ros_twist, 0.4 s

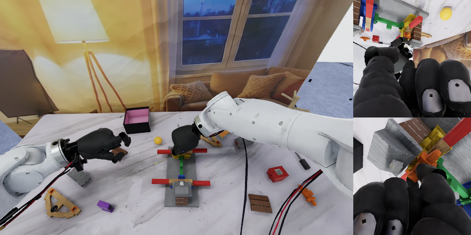R 522 -19 105, 25 0 -97, -5 -100 -1, 10, tips -49 -119 188, -39 -136 194, -50 -116 104, -25 -109 113, -14 -106 107. L 452 168 198, -3 -76 -65, 86 -36 38, 20, tips -18 123 206, -7 139 204, -23 116 122, -2 109 119, 11 106 112. Camera 164 -9 619, 72 1 -69, 0 -100 -2

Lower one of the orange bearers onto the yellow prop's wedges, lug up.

right_twist: {linear: {x: -0.002, y: -0.002, z: -0.003}, angular: {x: 0.00, y: 0.00, z: 0.00}}
right_gripper: {position: 0.021}
right_thumb: {thumb_x: -0.003, thumb_y: 0.004, thumb_z: 0.001}
right_index: {index_x: -0.005, index_y: -0.010, index_z: 0.007}
right_middle: {middle_x: 0.000, middle_y: 0.000, middle_z: 0.000}
right_ring: {ring_x: 0.000, ring_y: 0.000, ring_z: 0.000}
right_little: {little_x: 0.000, little_y: 0.000, little_z: 0.000}
left_twist: {linear: {x: 0.000, y: 0.000, z: 0.000}, angular: {x: 0.00, y: 0.00, z: 0.00}}
left_gripper: {position: 0.022}
left_thumb: {thumb_x: 0.000, thumb_y: 0.000, thumb_z: 0.000}
left_index: {index_x: 0.000, index_y: 0.000, index_z: 0.000}
left_middle: {middle_x: 0.000, middle_y: 0.000, middle_z: 0.000}
left_ring: {ring_x: 0.000, ring_y: 0.000, ring_z: 0.000}
left_little: {little_x: 0.000, little_y: 0.000, little_z: 0.000}
